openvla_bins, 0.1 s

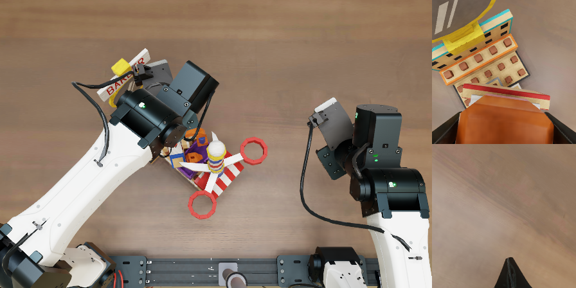R 238 -11 733, 0 -30 95, 84 -53 -16, 0. L -99 -63 731, -14 -19 97, 95 -30 8, 58. Camera 896, 1 -29 -96

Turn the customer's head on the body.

128 128 128 128 128 128 0 129 128 126 129 132 135 148
